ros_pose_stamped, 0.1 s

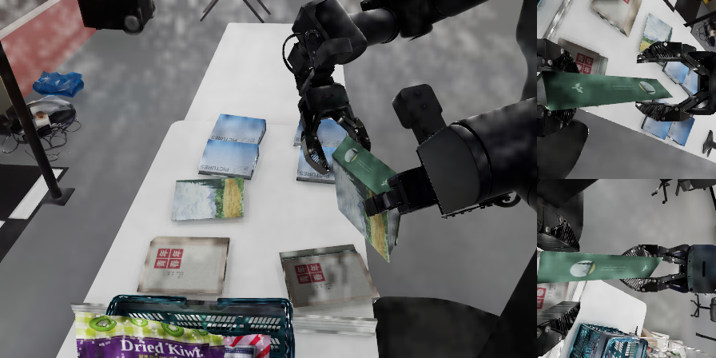R 323 -25 280, -29 75 -60, 93 37 2, 65. L 268 77 276, 21 -57 -79, -93 -37 2, 31. Camera 443 616 764, 2 -78 -63, -100 -3 0
right_pose: {position: {x: 0.3228, y: -0.0246, z: 0.2799}, orientation: {x: -0.498, y: -0.742, z: -0.257, w: 0.367}}
right_gripper: {position: 0.0647}
left_pose: {position: {x: 0.2679, y: 0.0767, z: 0.2760}, orientation: {x: 0.786, y: -0.529, z: 0.259, w: 0.189}}
left_gripper: {position: 0.0309}

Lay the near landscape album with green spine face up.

right_pose: {position: {x: 0.3206, y: -0.0265, z: 0.2747}, orientation: {x: -0.503, y: -0.739, z: -0.251, w: 0.370}}
right_gripper: {position: 0.0692}
left_pose: {position: {x: 0.2730, y: 0.0760, z: 0.2791}, orientation: {x: 0.784, y: -0.529, z: 0.267, w: 0.185}}
left_gripper: {position: 0.0173}
